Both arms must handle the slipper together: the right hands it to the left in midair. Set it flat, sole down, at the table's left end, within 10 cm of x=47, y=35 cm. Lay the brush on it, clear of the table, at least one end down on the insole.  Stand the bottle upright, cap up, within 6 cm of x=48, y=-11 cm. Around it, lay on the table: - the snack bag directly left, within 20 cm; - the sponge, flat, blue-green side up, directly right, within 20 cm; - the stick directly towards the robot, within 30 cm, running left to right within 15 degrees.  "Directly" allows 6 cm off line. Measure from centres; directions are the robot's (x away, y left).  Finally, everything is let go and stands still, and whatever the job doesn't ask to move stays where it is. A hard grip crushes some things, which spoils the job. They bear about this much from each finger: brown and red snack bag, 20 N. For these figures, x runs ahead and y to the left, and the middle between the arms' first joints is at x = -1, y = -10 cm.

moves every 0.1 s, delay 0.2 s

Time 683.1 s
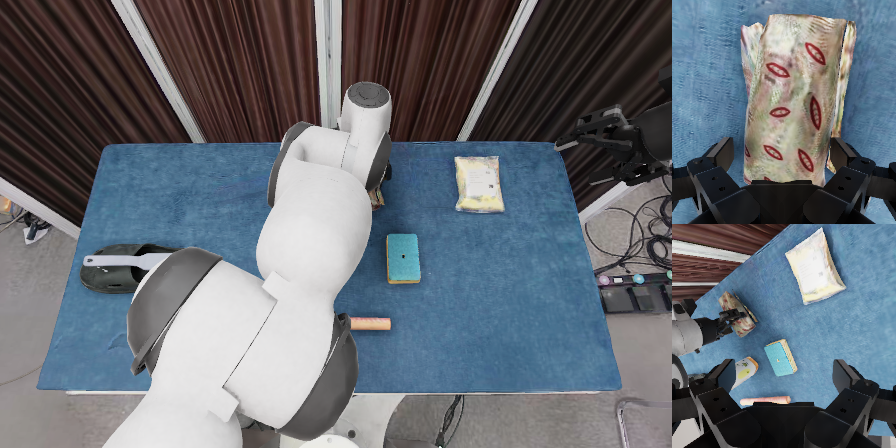C567 R599643337452586516578550462085e585558219 L516714362499600499597501526085e482597263

L502504506
L502501504
L501499502
L501498500
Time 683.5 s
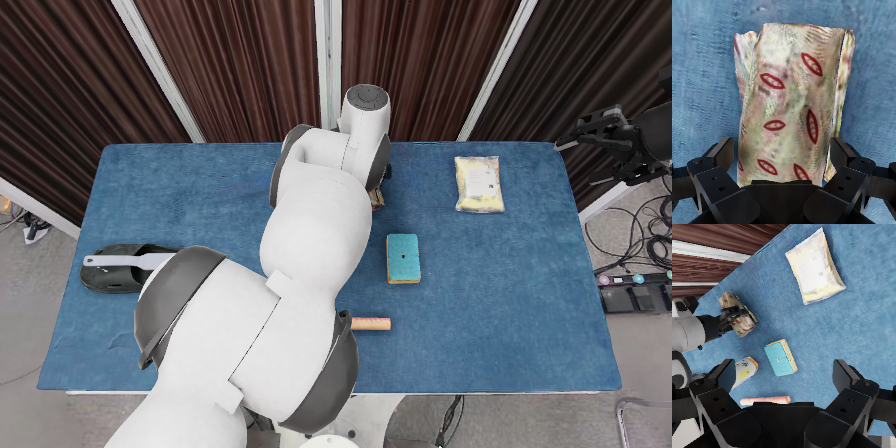C567 R599643337452586516578550462085e585558219 L516716364500600500597500526085e482599264

L500498499
L499499498
L499499497
L499499497
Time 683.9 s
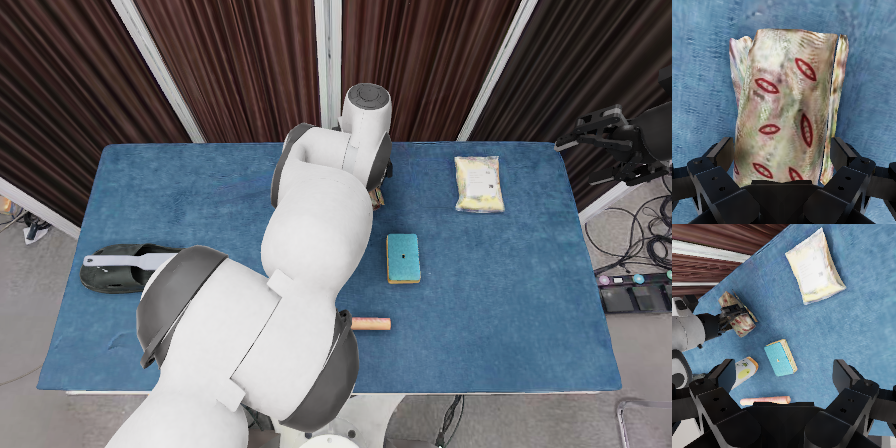C567 R599643337452586516578550462085e585558219 L517717365500600500597500526085e482600264

L499499497
L499499497
L498499497
L498499497
L498499497
L498499497
L499499497
L499499498
L499498498
L499498499
L500498499
L500498499500500500490
L500498499500500500490
L500499499500500500494
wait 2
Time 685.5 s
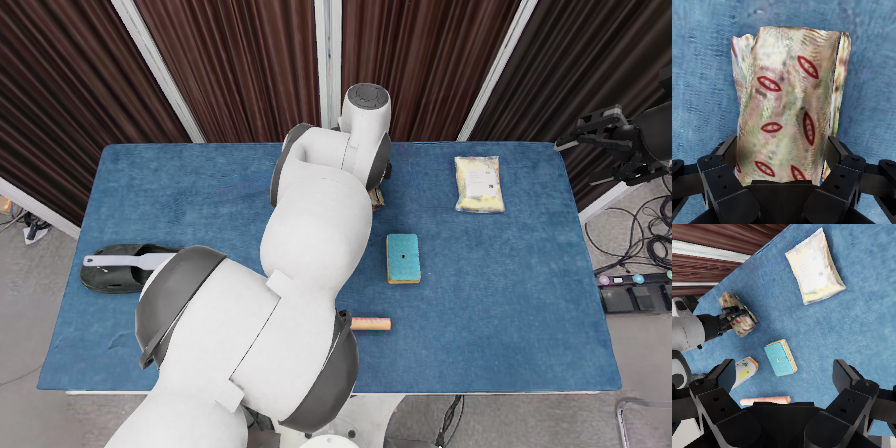C567 R599643337452586516578550462085e585558219 L516716365500600500597500526075e482600264

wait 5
L500500500500500500492
L500500500500500500492
L500500501500500500494
hold
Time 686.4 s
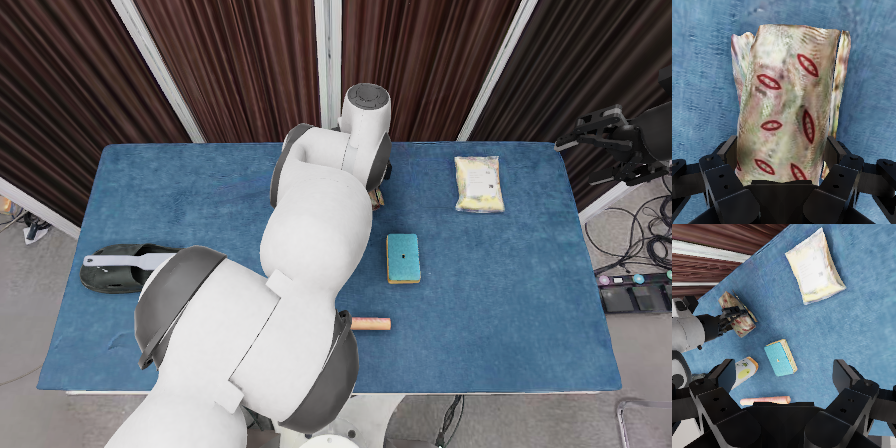C567 R599643337452586516578550462085e585558219 L517716364500600500597500526070e482599264

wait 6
L499489501
L499477501
L485463506
L470451511
L456455513
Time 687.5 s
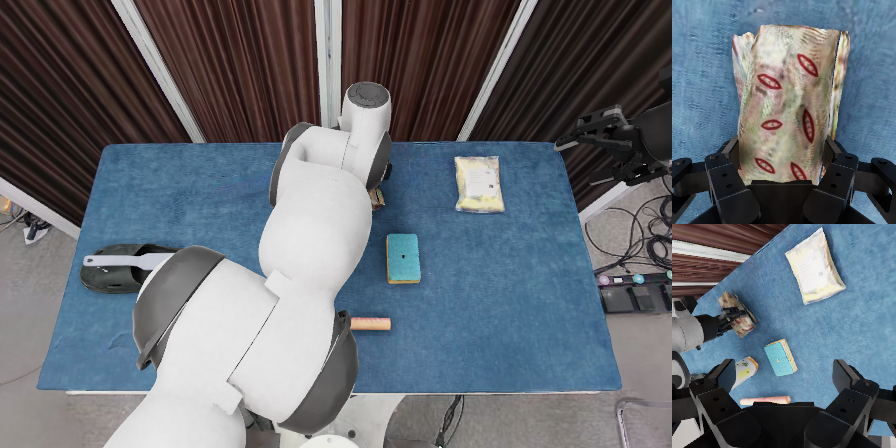C567 R599643337452586516578550462085e585558219 L517714364500600500597500526067e481598264

L448464511
L445475507
L459485502
L461489498
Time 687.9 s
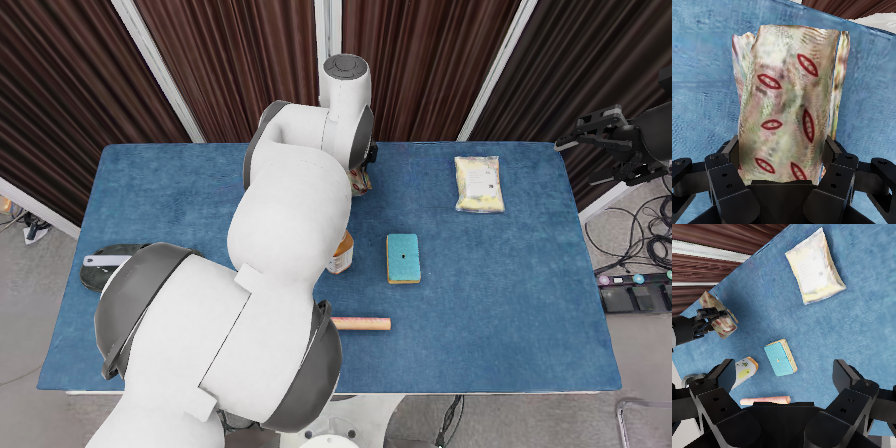C567 R599643337452586516578550462085e585558219 L506703369501600500597499526067e477593264

L460489496
L454488496
L462488497
L460488493
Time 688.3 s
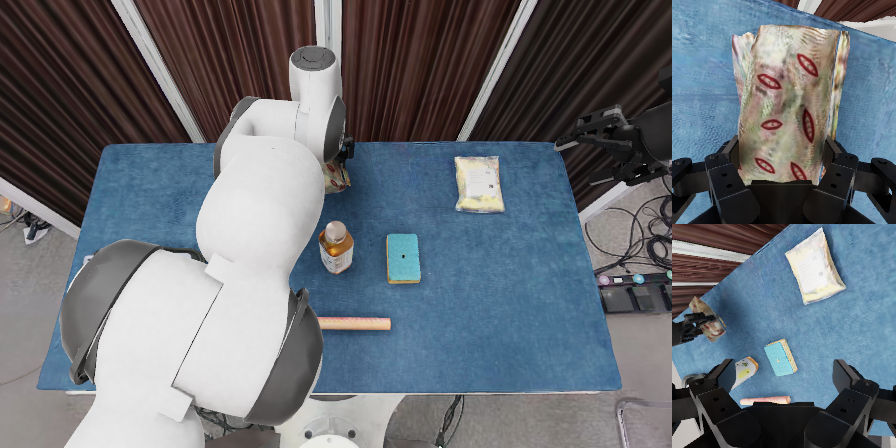C567 R599643337452586516578550462085e585558219 L495702370501600499597499526067e472589264

L459489489
L455490485
L463491487
L465491480
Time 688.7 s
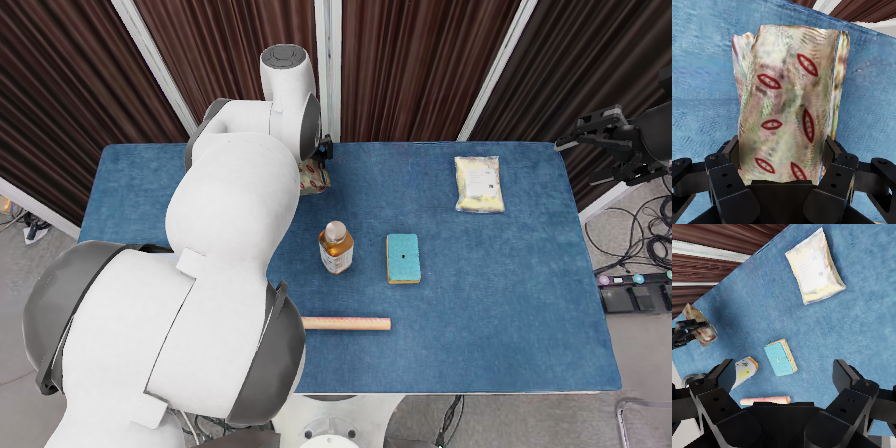C567 R599643337452586516578550462085e585558219 L485700369501600498596499526067e469586264

L467492474
L466493467
L473493472
L477493466
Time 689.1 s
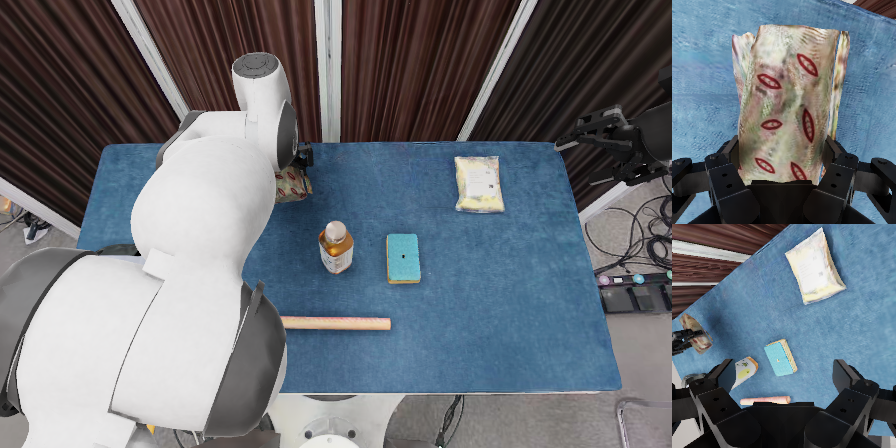C567 R599643337452586516578550462085e585558219 L473700363501600498596500526067e465580261

L481494462
L482495455503501502500
L486494463
L489495461
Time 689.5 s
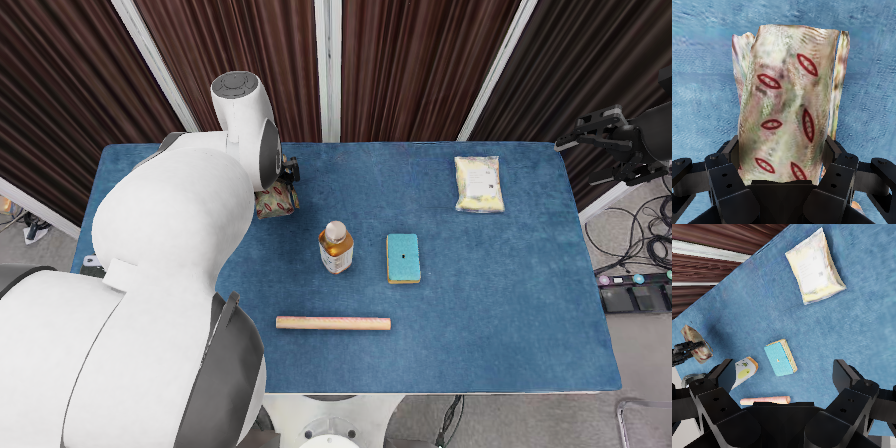C567 R599643337452586516578550462085e585558219 L466701354501600498596500527067e462574256

L492496459
L493498454
L495498463
L498500462
